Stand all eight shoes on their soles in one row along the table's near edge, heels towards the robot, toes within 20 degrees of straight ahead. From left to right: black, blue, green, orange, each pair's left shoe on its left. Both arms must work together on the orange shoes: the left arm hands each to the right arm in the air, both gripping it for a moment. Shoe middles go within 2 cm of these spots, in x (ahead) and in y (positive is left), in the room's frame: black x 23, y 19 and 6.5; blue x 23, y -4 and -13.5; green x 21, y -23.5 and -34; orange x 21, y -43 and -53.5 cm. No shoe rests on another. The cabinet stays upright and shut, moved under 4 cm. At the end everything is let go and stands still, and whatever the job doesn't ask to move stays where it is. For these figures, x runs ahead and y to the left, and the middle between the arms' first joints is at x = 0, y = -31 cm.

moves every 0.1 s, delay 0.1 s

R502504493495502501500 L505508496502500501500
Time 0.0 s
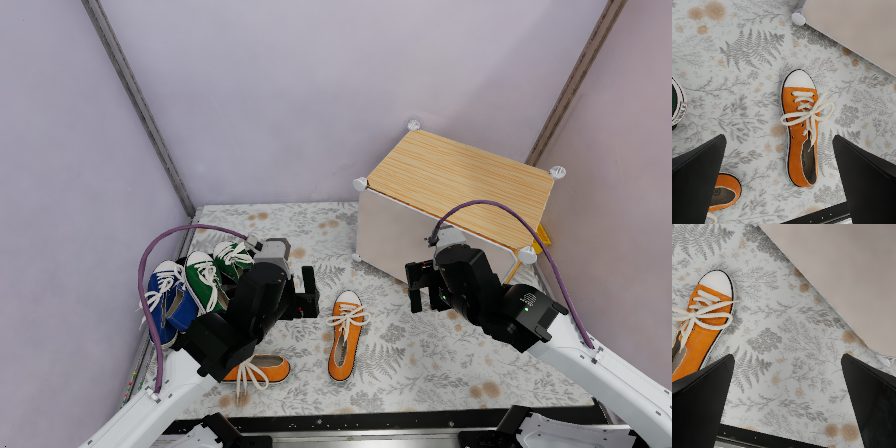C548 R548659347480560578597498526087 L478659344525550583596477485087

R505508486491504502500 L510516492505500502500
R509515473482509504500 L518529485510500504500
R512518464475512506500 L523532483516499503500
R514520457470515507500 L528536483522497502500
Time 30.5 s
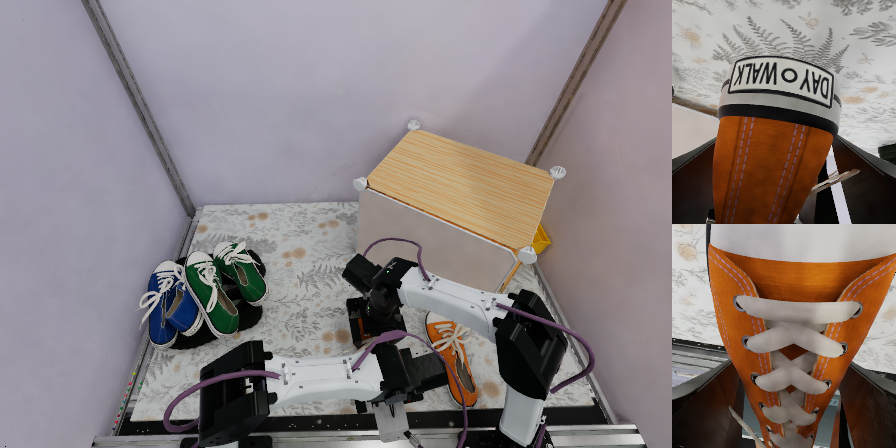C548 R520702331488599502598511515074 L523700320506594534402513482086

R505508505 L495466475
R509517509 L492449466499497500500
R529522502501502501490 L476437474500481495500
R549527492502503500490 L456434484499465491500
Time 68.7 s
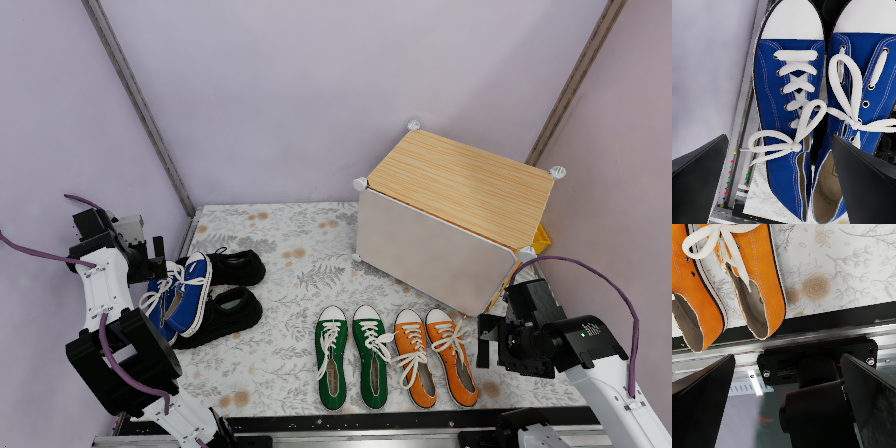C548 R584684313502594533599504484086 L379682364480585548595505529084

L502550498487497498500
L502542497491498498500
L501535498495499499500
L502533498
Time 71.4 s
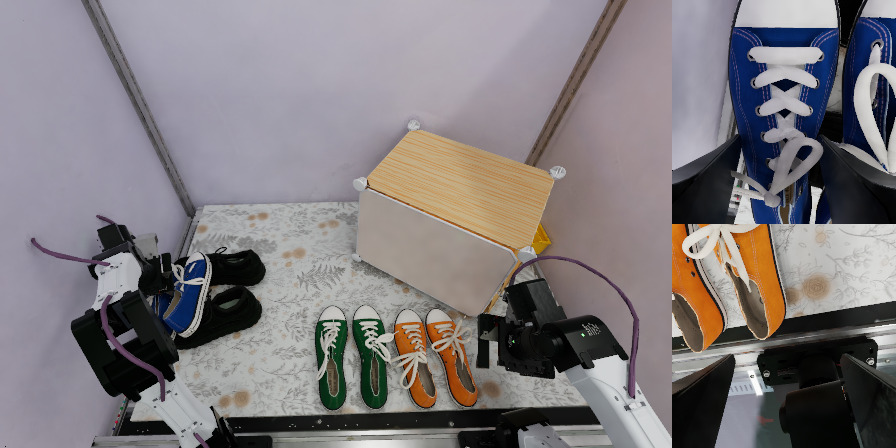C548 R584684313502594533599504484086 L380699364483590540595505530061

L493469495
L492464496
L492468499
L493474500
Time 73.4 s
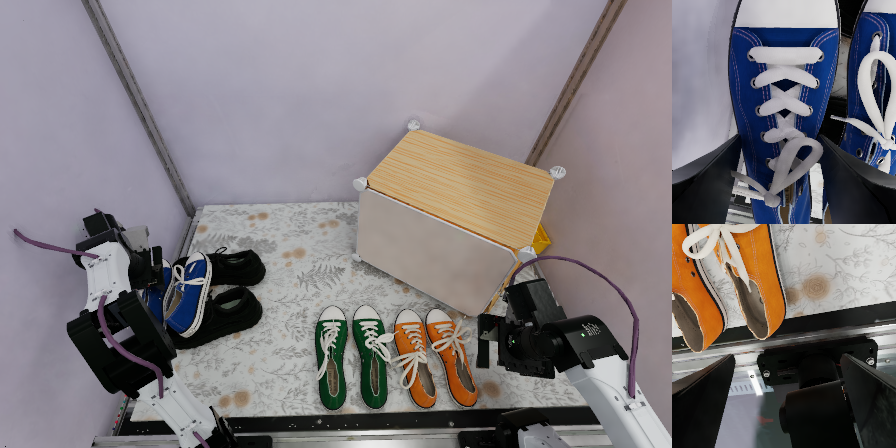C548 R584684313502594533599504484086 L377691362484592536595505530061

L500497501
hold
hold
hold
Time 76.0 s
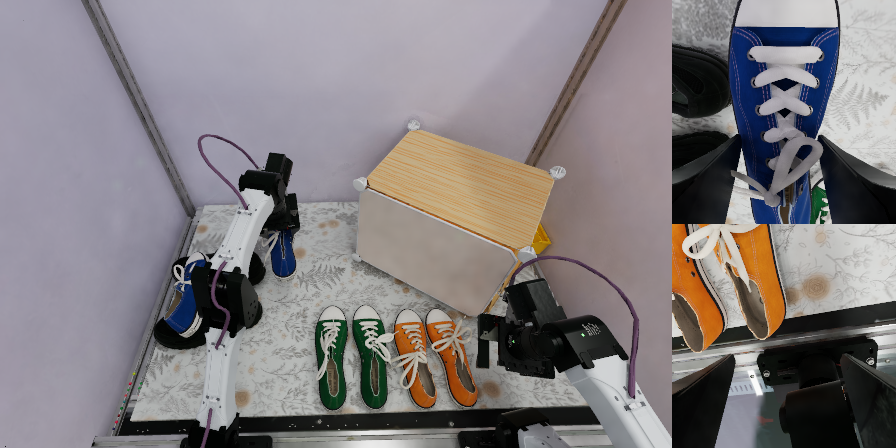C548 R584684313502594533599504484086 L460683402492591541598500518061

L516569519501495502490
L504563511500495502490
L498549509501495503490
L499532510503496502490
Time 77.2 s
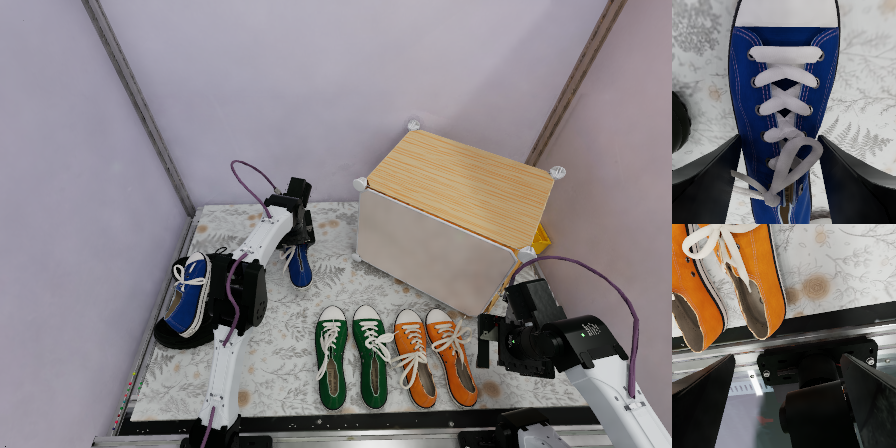C548 R584684313502594533599504484086 L466704407490590543598501521061

L501502501
L501502500
L500503499
L500503498
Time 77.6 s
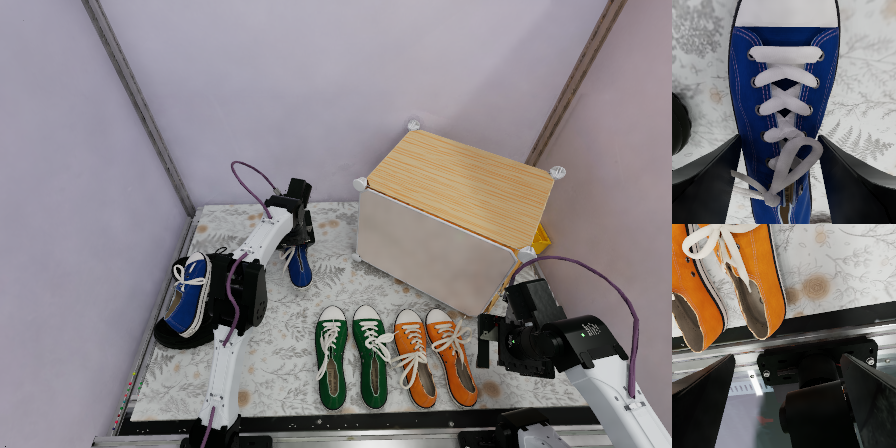C548 R584684313502594533599504484086 L466705408490589544598501522061

L500503498
L500503498
L499503498
L499503498
L500503498
L501502499
hold
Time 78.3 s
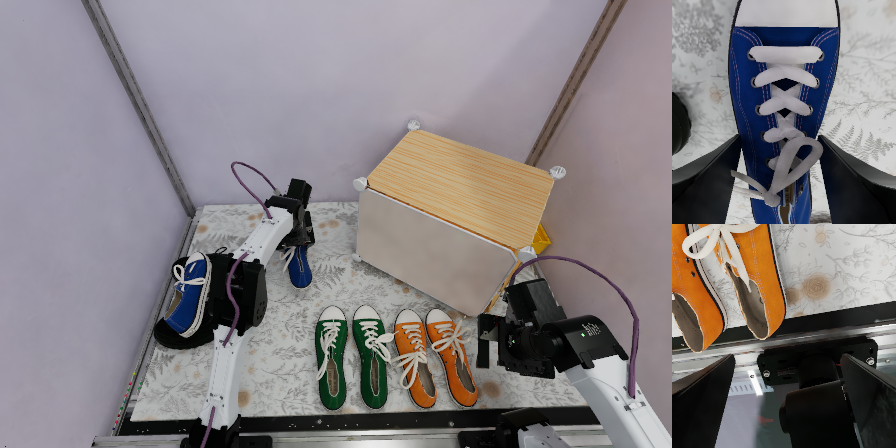C548 R584684313502594533599504484086 L466705408489590543598501522061

hold
L500509501501500500490
L501517502502500500490
L501521502
L501516503
L501505507504499499490
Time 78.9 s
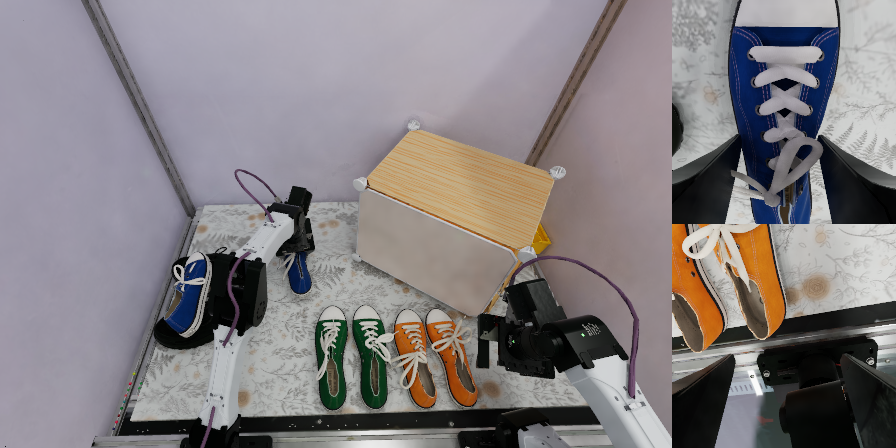C548 R584684313502594533599504484086 L466712406489591540598503522061

L501502508505500499490
L502501509505500498490
L503503509505500498490
L503504509504500498490
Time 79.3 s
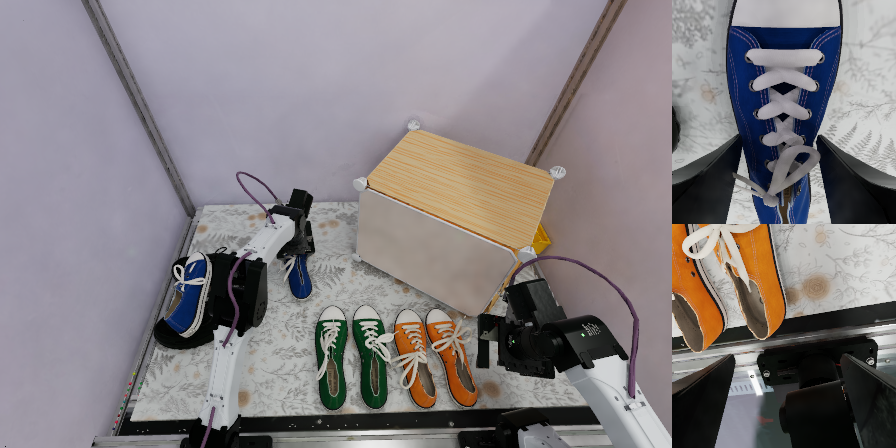C548 R584684313502594533599504484086 L466713405488591540598503521060

L503505509504500499490
L503505509504500499515
L503505509504500498515
L503505509504500498515
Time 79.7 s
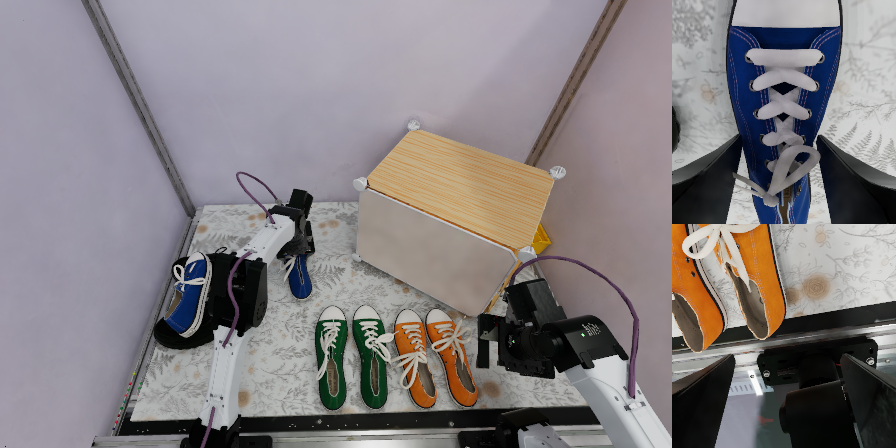C548 R584684313502594533599504484086 L466713406488590541598503521066

L501506504
L500506499
L499506497
L500505496
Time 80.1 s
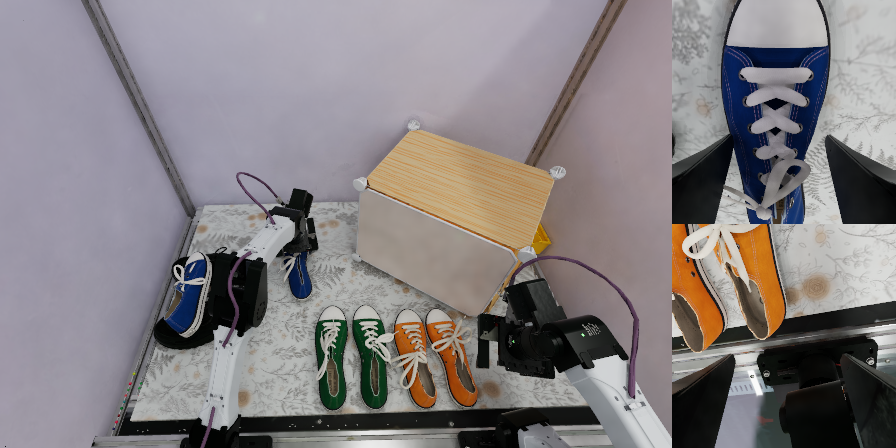C548 R584684313502594533599504484086 L466713408489589545598501522074

L500494497
L500483497
L496462495
L492442494
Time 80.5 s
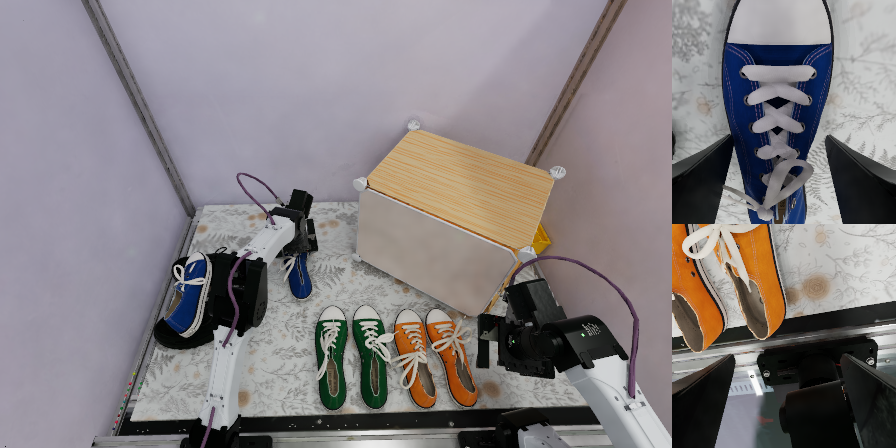C548 R584684313502594533599504484086 L466713407489589544598502522074

L475428487501501497500
L458422476502501496500
L442422464501501495506
L436422460502502495506
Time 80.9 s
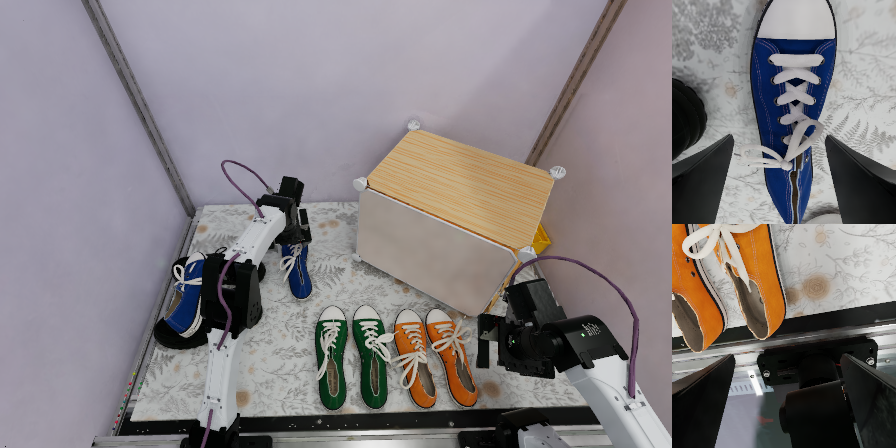C548 R584684313502594533599504484086 L460699405491589544597499523075

L436433458502504494507
L438449455500506494500
L437467451498508494500
L435477450499508494500
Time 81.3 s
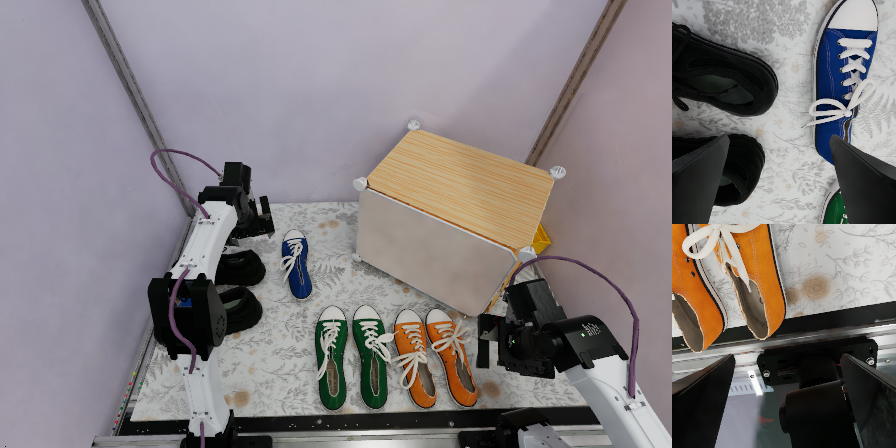C548 R584684313502594533599504484086 L438679395494587549596492526082

L435488450500509493500
L436493451501509493500
L443498457503510493500
L449502463504511493500
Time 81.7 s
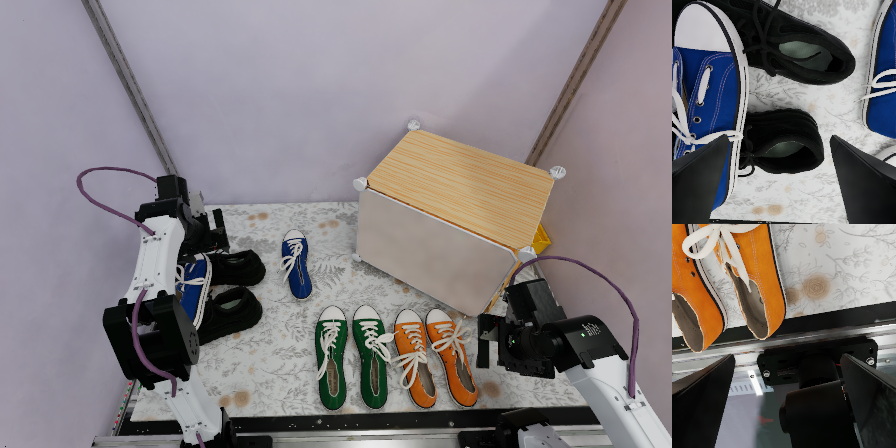C548 R584684313502594533599504484086 L413677379499588547595487527082

L461503471505511494500
L469502478506511495500
L481498486507510496500
L488495491507509497500
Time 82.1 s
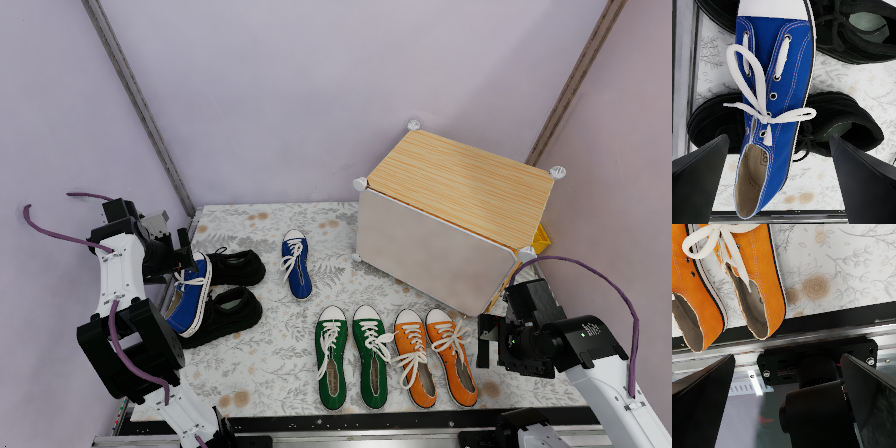C548 R585684313502594533599504484086 L398682368505588546595481526082

L497492497506508498500
L502490500506507499500
L505491501505506499500
L506491501504505499500
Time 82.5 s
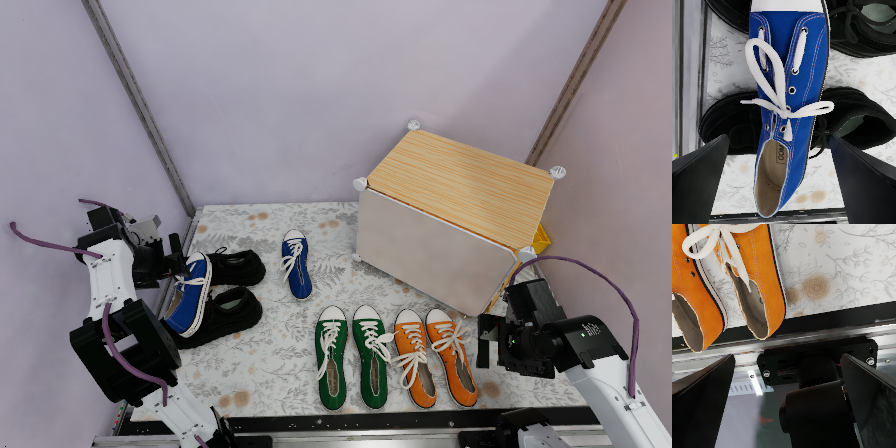C548 R585684313502594533599504484086 L395683366508587548595479522082

L505491501504504499500
L505490501504504499500
L504490500503503499500
L503491500503502500500
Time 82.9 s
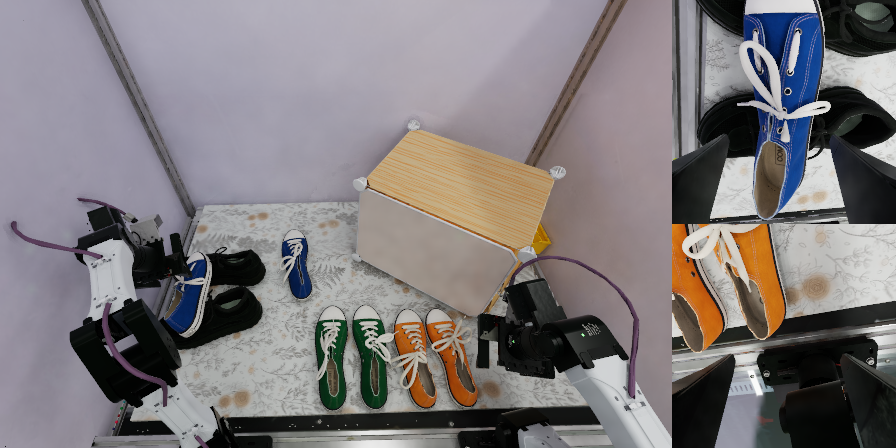C548 R585684313502594533599504484086 L395682366510586550596478519082

L501493499
L500496499
hold
hold
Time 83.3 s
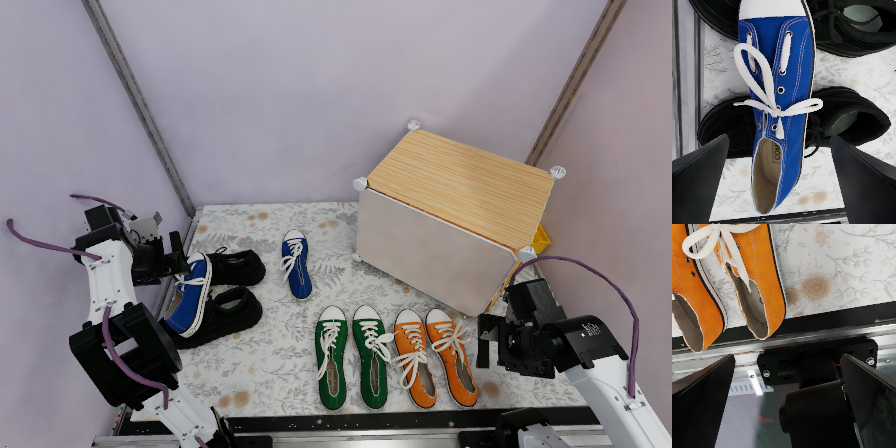C548 R585684313502594533599504484086 L396680367511585552596478517082

hold
L500502499
L500502499
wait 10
L499512501499499494500
L499523503499498488500
L503536503498498488500
L510547504497499490500
L516546506499500494500
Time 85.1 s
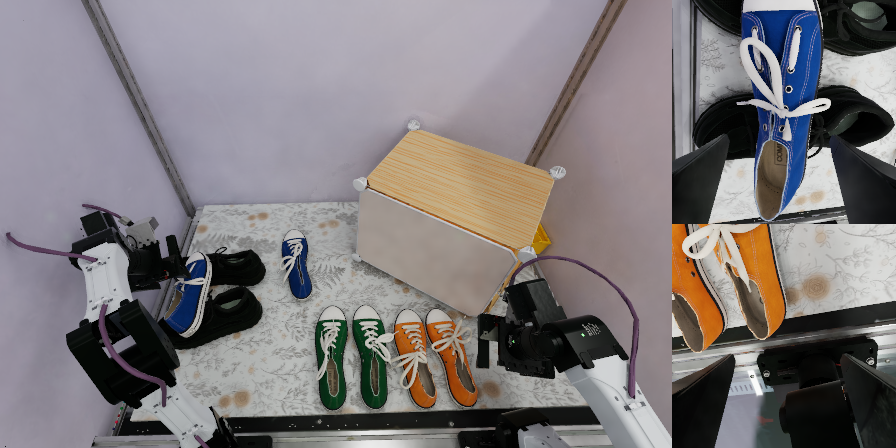C548 R585684313502594533599504484086 L395685365515585550594472520082

L515536510502500497500
L513528513504501499500
L511522514505501500500
L506514511505501500500
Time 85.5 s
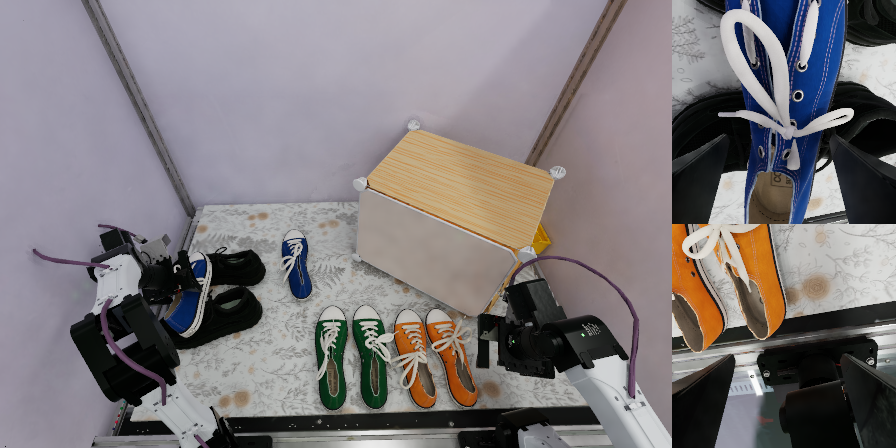C548 R585684313502594533599504484086 L399698363518587547592469522082

L504507509504501499500
L502502509504501500495
L502500508504501499495
L503501508503501499486
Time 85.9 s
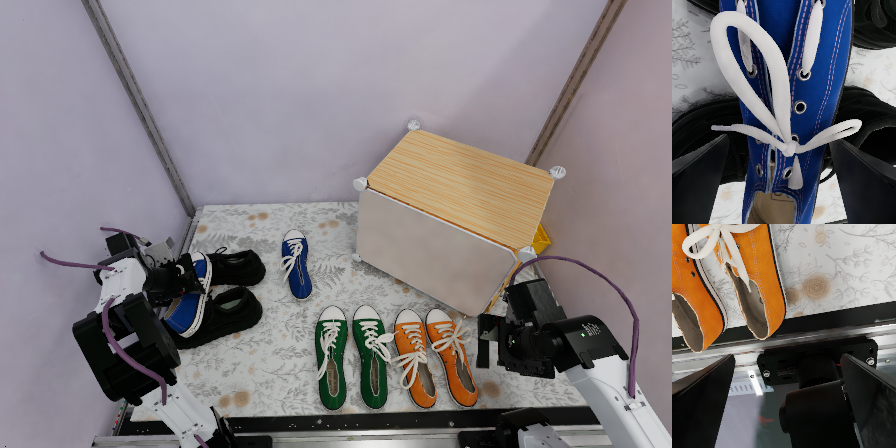C548 R585684313502594533599504484086 L400700364518586547593469521080

L503501507503501499490
L503501507502501500493
L500502506
L500502505
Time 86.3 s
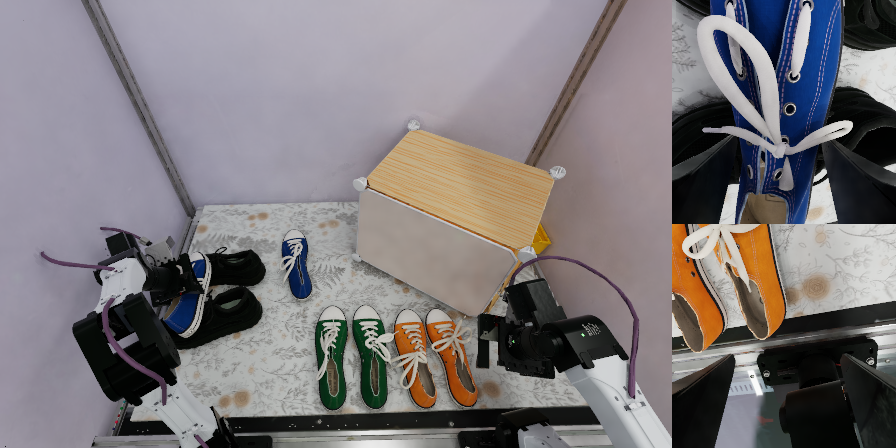C548 R585684313502594533599504484086 L400700365519585549592467520069

L500502503
L501503501500500500460
L501503499499500499460
L500503499499500500460
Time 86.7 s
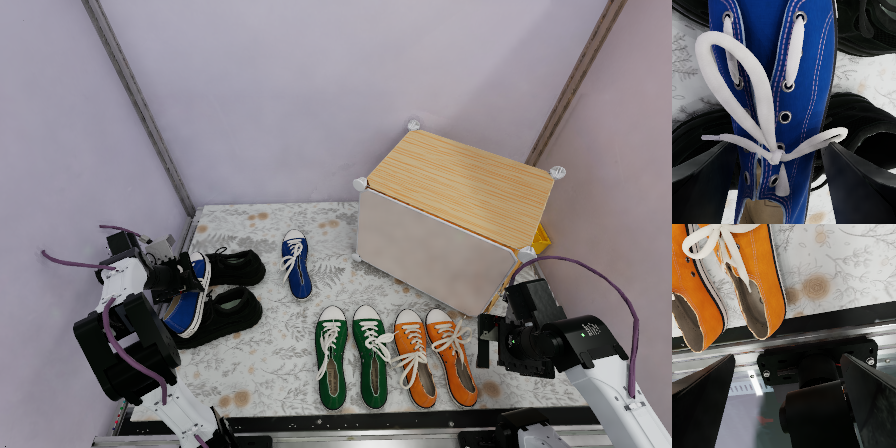C548 R585684313502594533599504484086 L400700366519584550593468519066

L500503499499500500460
L500503499499500500460
L500503499
L500503499
L500503499
L500503499
L500502499
L500503499
L500503499
L500502499
L499492499
L498482499
L500465497
L502447495499501501490
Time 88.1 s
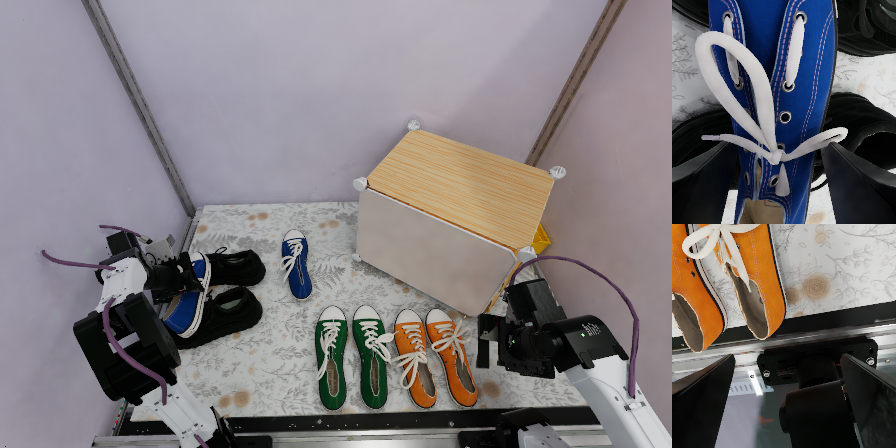C548 R585684313502594533599504484086 L400700366519585550593468520066

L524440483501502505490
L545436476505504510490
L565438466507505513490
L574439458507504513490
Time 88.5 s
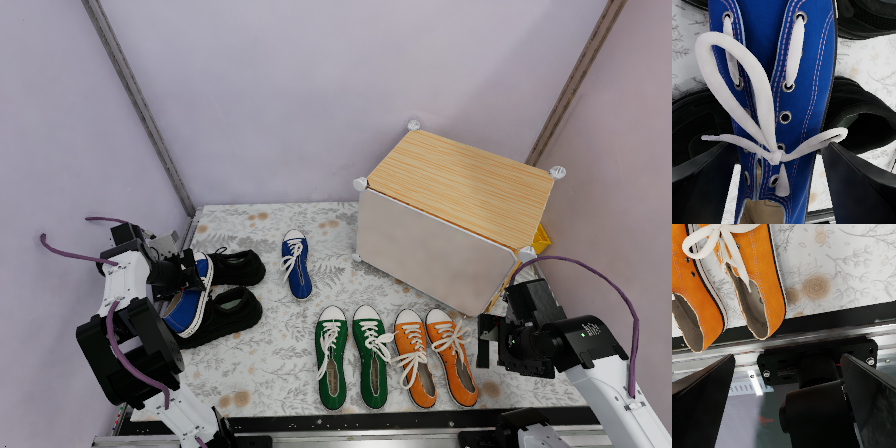C548 R585684313502594533599504484086 L407692362516588545595473518060

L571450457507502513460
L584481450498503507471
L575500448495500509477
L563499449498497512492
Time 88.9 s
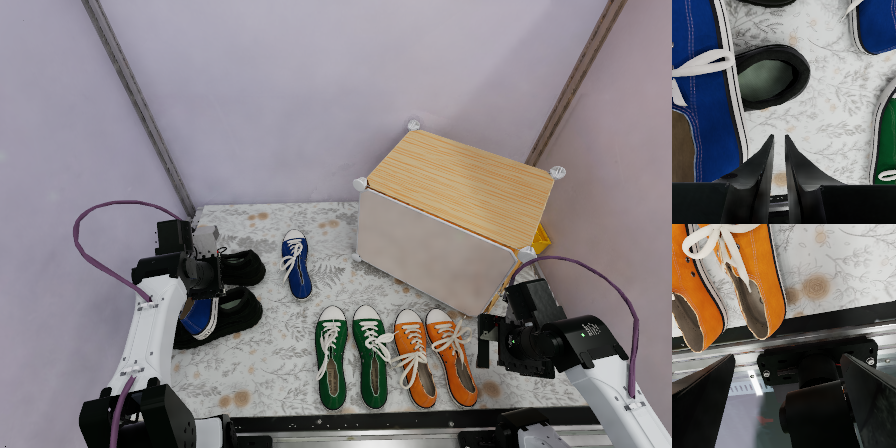C548 R585684313502594533599504484086 L433679352509586551599487505004

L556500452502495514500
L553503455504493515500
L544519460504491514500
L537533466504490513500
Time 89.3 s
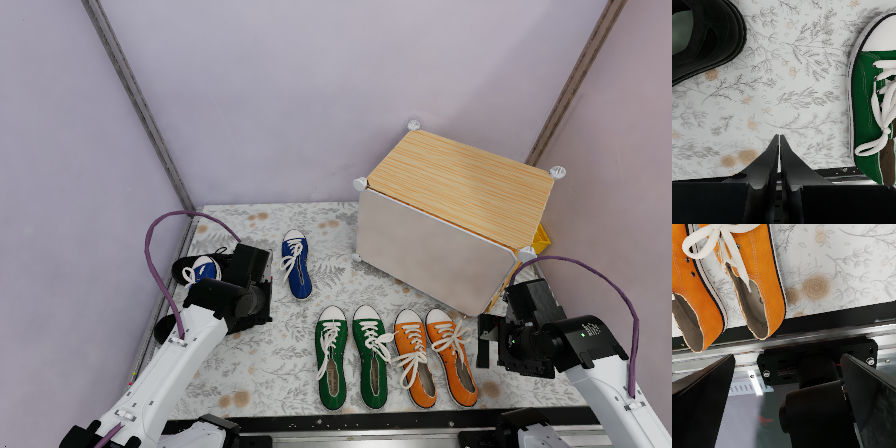C548 R585684313502594533599504484086 L459682338503587549600499495000

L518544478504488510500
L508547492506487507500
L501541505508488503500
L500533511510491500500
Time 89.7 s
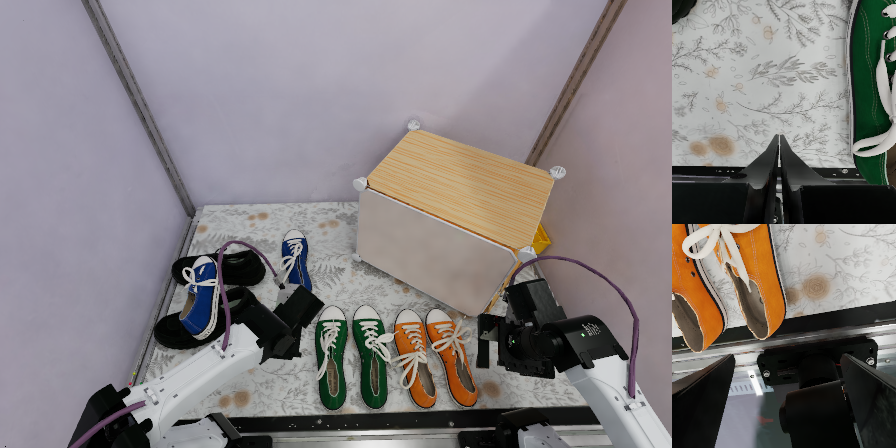C548 R585684313502594533599504484086 L467700327490589544599513497000

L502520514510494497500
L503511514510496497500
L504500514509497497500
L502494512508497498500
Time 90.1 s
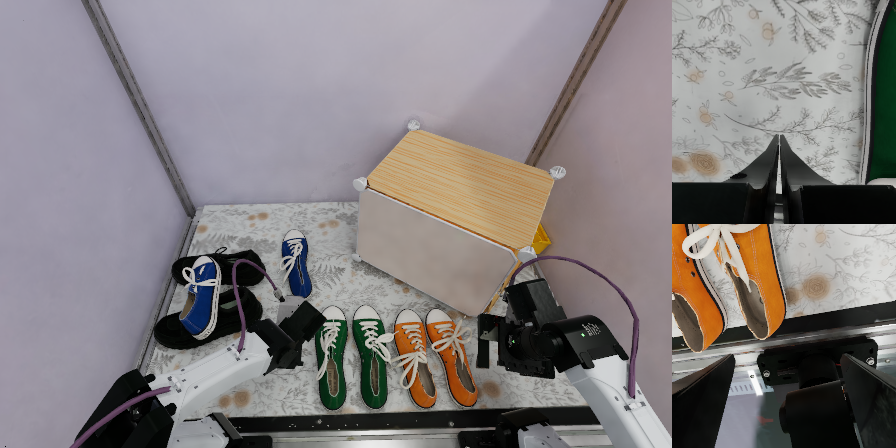C548 R585684313502594533599504484086 L467711328487588546599513502000

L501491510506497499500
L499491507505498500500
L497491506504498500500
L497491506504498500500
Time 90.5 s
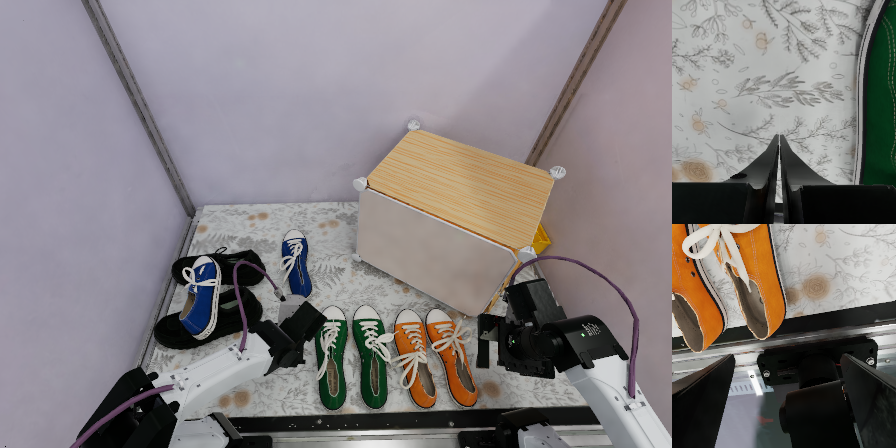C548 R585684313502594533599504484086 L468711329489587548599512503000

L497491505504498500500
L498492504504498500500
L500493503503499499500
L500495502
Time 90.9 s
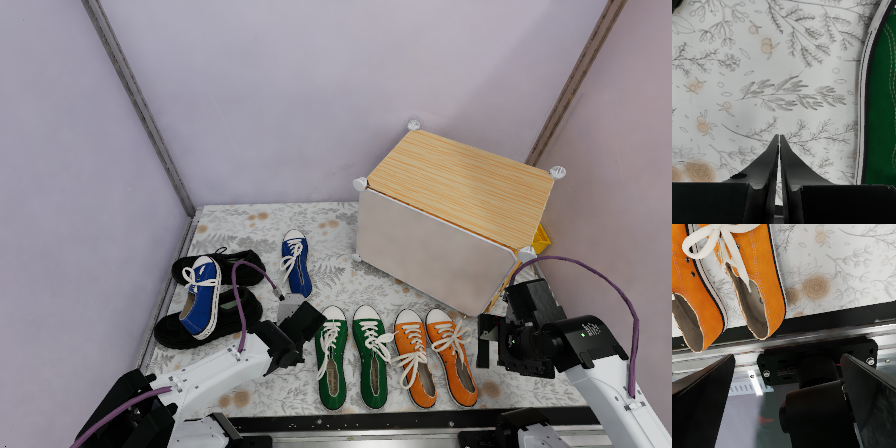C548 R585684313502594533599504484086 L467710330487585551599512504000

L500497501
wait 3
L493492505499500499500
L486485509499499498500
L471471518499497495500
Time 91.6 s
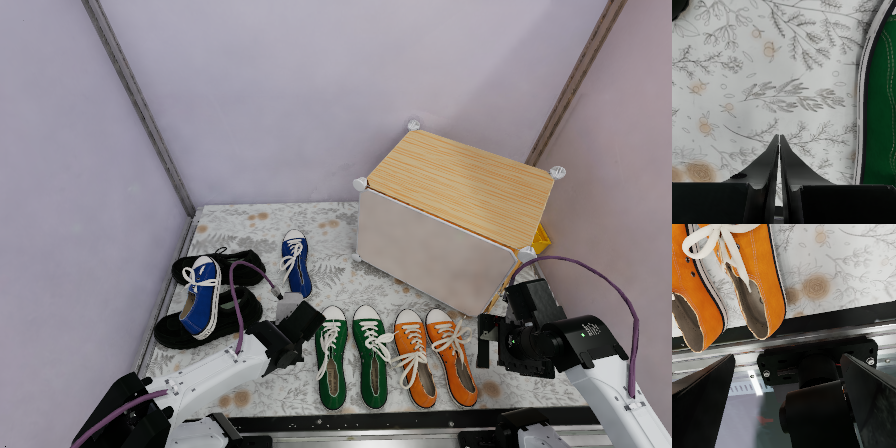C548 R585684313502594533599504484086 L466709331487585552599512506000

L463461525498498492500
L454453530497499490514
L451451532496502489507
L449453532495504489510
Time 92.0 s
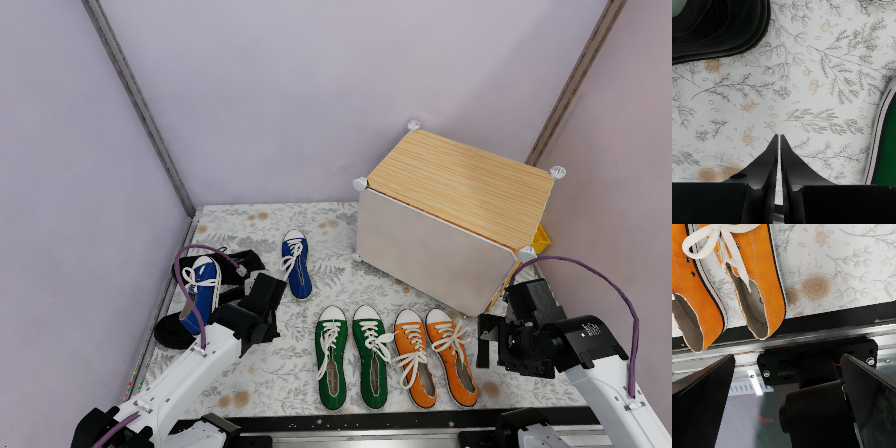C548 R585684313502594533599504484086 L451696340486584552598504520005

L450456532494506488500
L450464534493507487519
L450469535493507485516
L448476537495507483537
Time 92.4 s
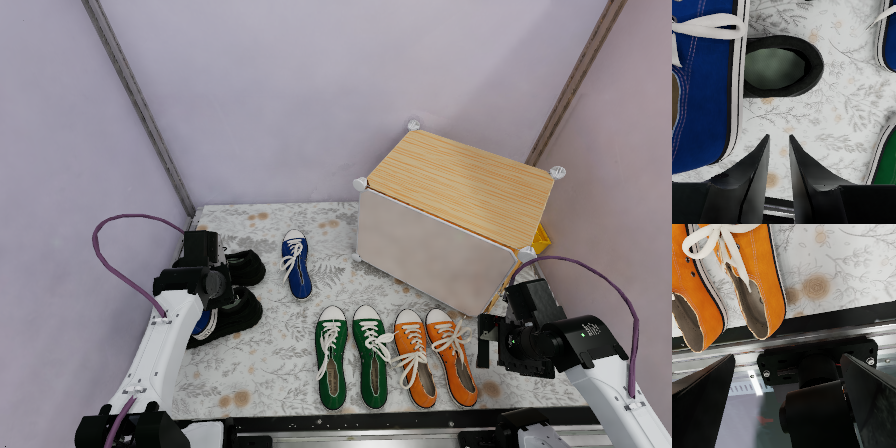C548 R585684313502594533599504484086 L429680352489586551596495529020

L446479539496505482527
L449488539498505482540
L453494538498504482525
L471514526499506485524
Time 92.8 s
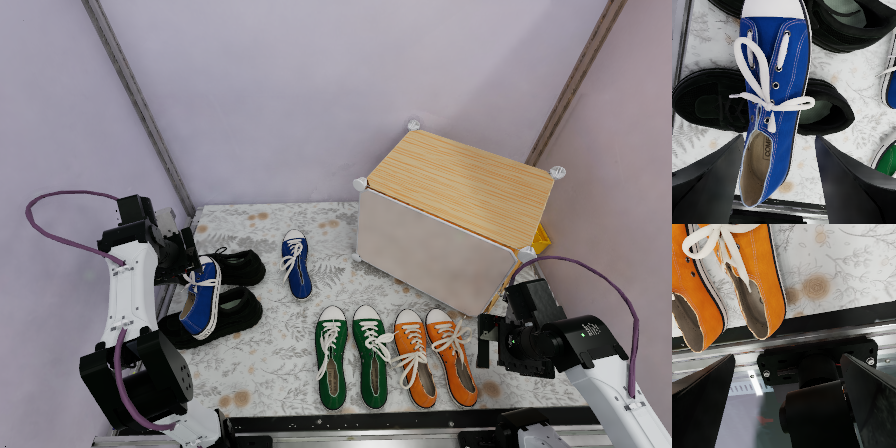C548 R585684313502594533599504484086 L406673365497588548592484535065

L487529516499506488509
L503533506500507491505
L508531505502507493500
L507523507503506494500
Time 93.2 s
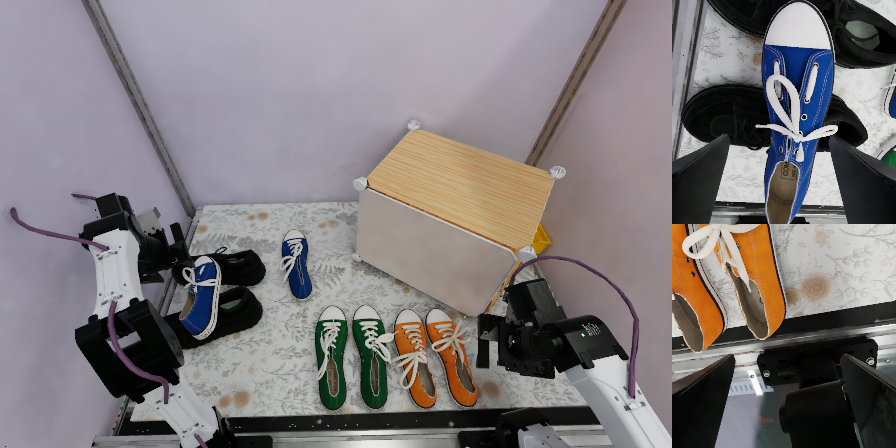C548 R585684313502594533599504484086 L398679368504589545591478536081

L505515508504505495500
L504507509504505496500
L504507508504504496500
L504508506503504496500
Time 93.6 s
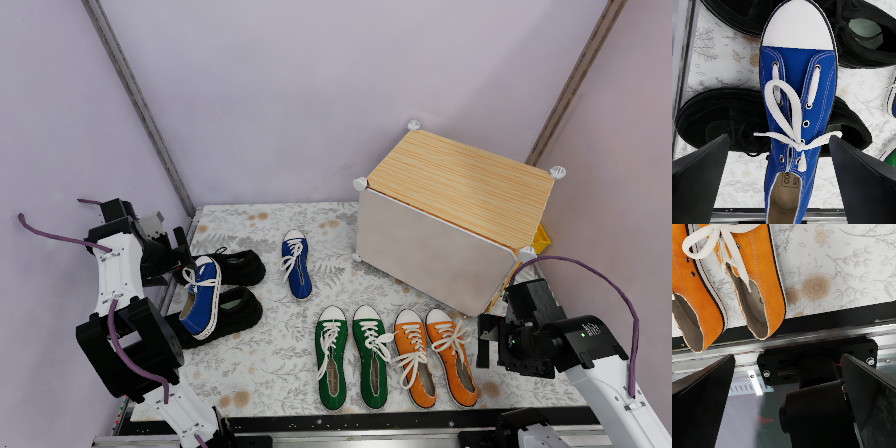C548 R585684313502594533599504484086 L399682368506589545591477534081

L505508506503504496500
L504507504502504496500
L503506503501503497500
L501504501
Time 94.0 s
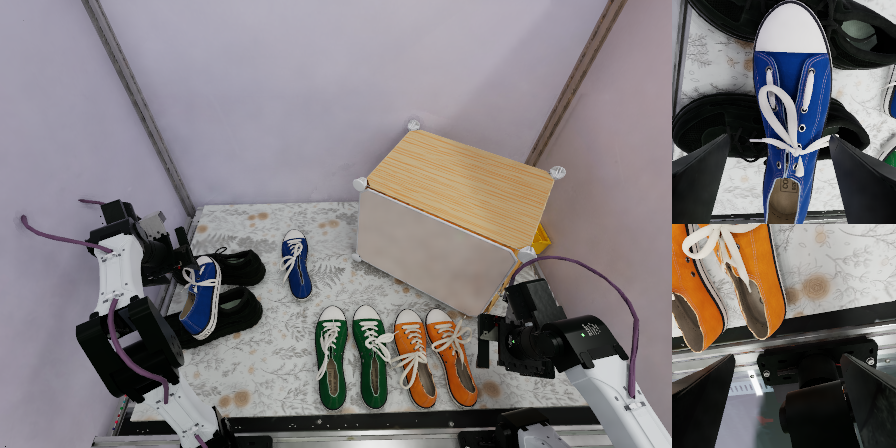C548 R585684313502594533599504484086 L400683370509588548591474531081

L501503500
hold
hold
hold
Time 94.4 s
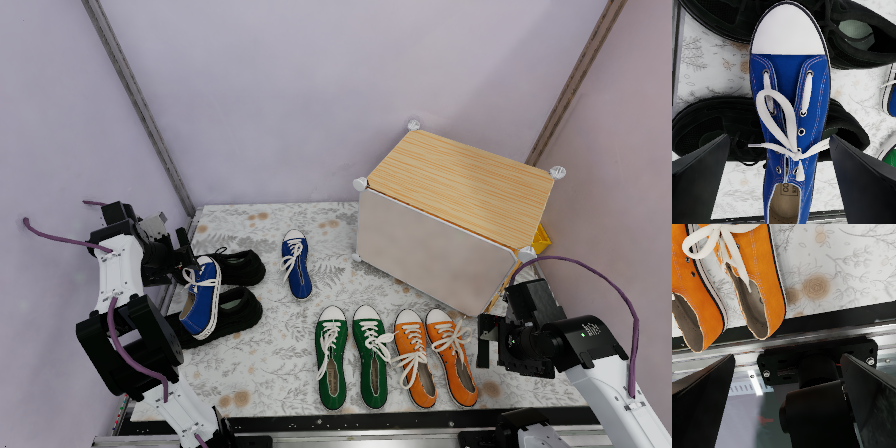C548 R585684313502594533599504484086 L400684370511587548591472530081

hold
L503494492500500499500
L507489485501500497500
L509485481501500496494
L511480479502500497494
L510477485503500498500
L509481489
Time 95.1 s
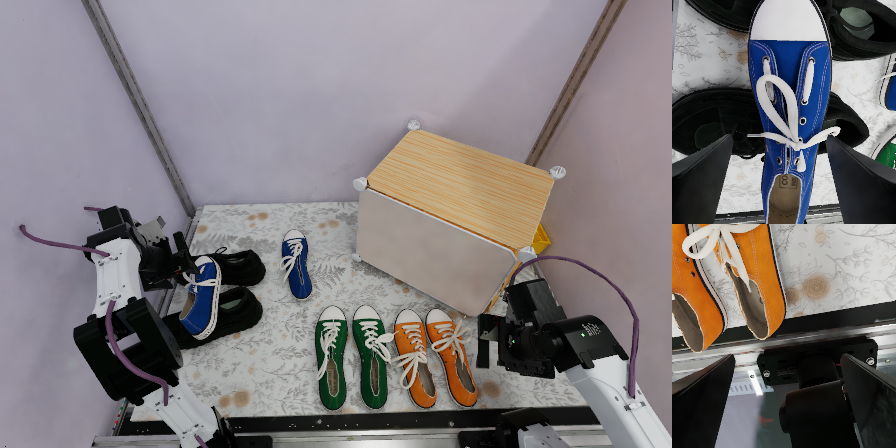C548 R585684313502594533599504484086 L401683367513587548590469530076

L507487492
L505491492
L505492492
L504492493
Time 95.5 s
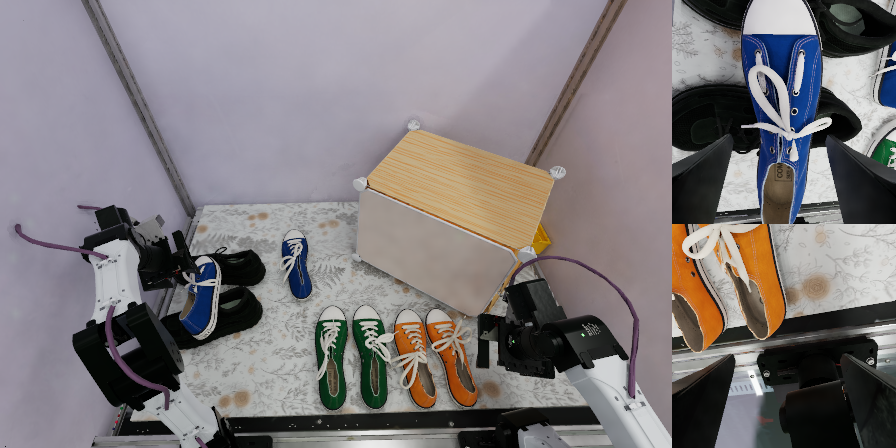C548 R585684313502594533599504484086 L402681366514586549590468530076

L503493495
L502495497
hold
hold
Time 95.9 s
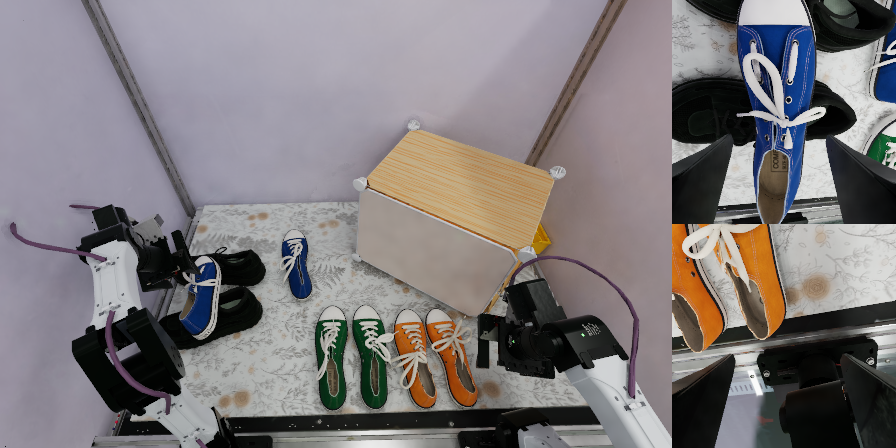C548 R585684313502594533599504484086 L403679364514586550590468529076

L499502501
L499502501
L499502501
L499502501
L499502501
L499502501
L499502501
L499502502
L500501502
L500501502
L499501502
L499501502
L500501502
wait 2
L503512504499500499500
L507523507
L511535506497501498500
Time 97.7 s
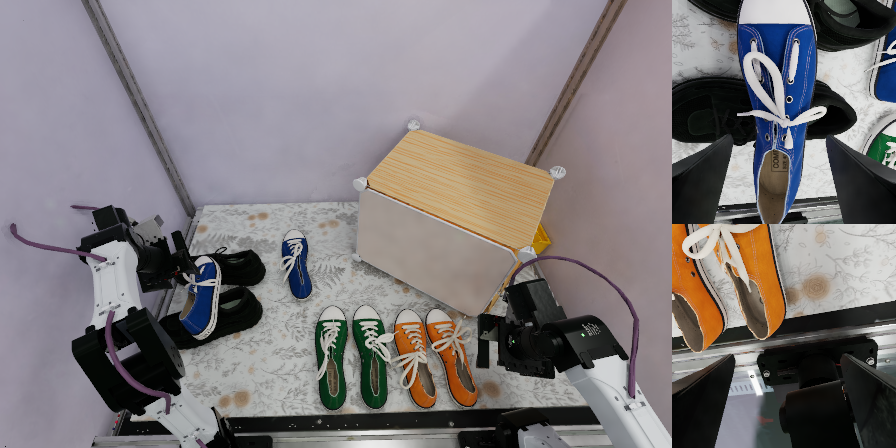C548 R585684313502594533599504484086 L403680364514586549590468530076

L514541504496501499500
L514536505
L512530504
L507523504502498502500
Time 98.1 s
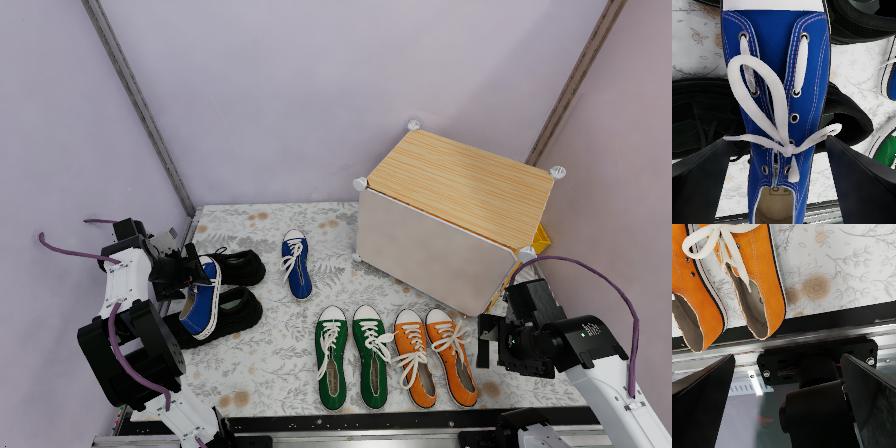C548 R585684313502594533599504484086 L408692364519588544589466530076

L504519503502498503500
L502510502502498502500
L500502500501499503500
L497497500501499503500
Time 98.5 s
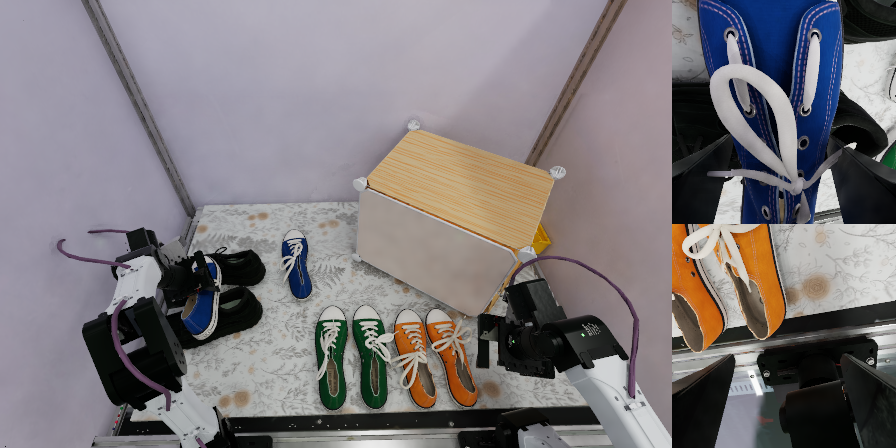C548 R585684313502594533599504484086 L411699364520588544589465530076

L497497499501499503500
L497497499501499503500
L497497500501499503500
L498497500501499503500
L498496499
L498497499
L497497499501499503460
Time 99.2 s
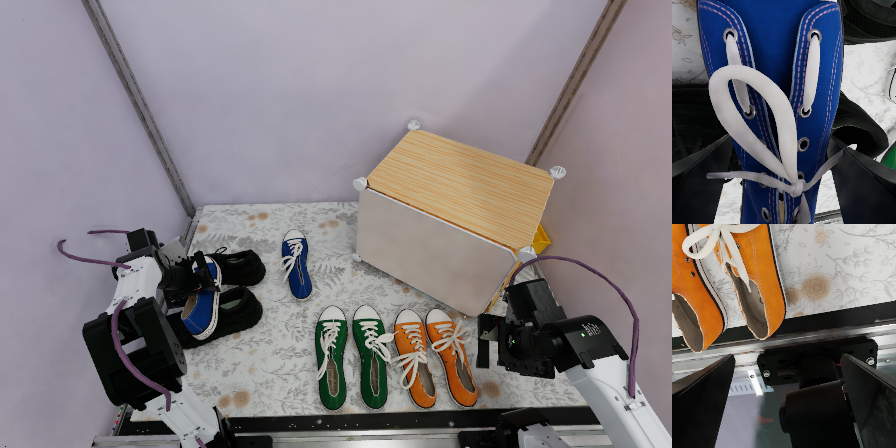C548 R585684313502594533599504484086 L411699364520587545589465530076

L498496499500499502460
L498497499500500501460
L500496500501500500460
L500496500501501500460
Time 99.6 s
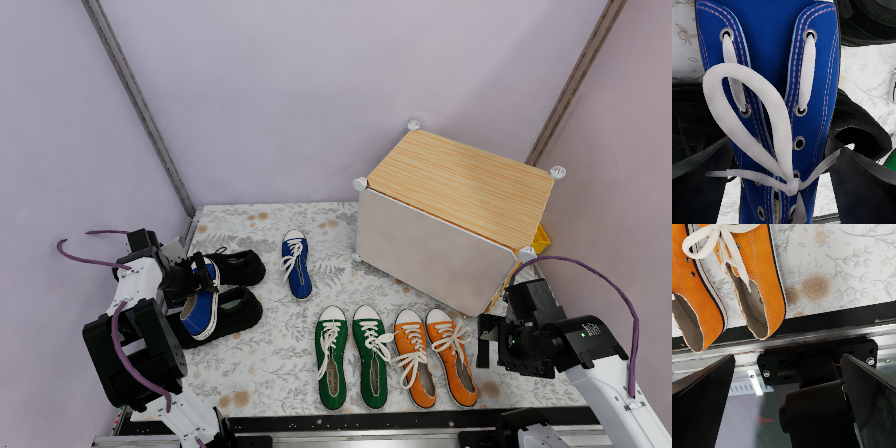C548 R585684313502594533599504484086 L410699364518588544589467531072

L500496500
L501496500
L501496500
L502496501
L502496501
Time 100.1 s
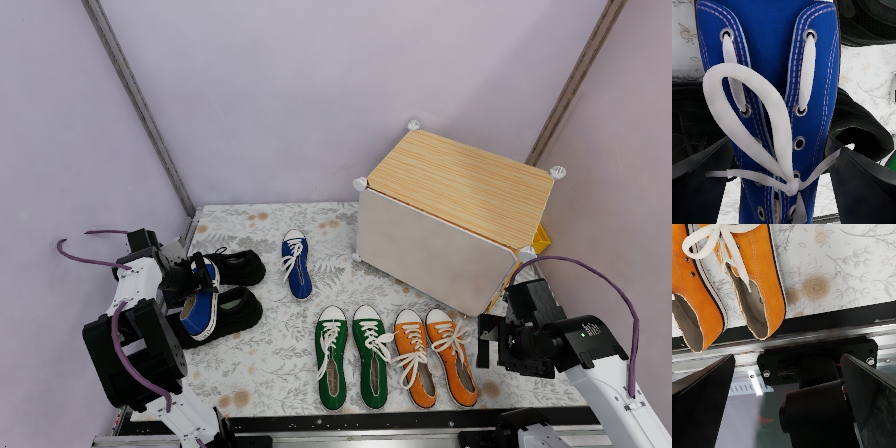C548 R585684313502594533599504484086 L410699363517588544589467531072

L502496501
L501496502
L501497502
L501497503
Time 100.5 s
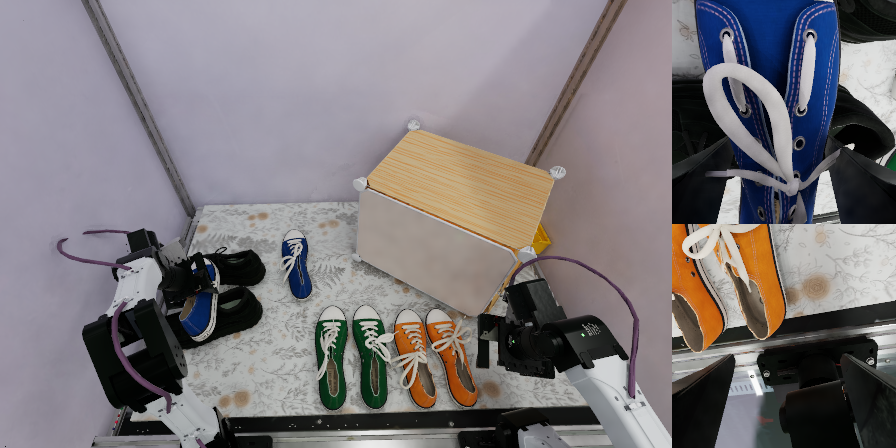C548 R585684313502594533599504484086 L410699363517588544590468531072

L501497504
L501497504
L501497503
L500497503
L500497503
L500498503
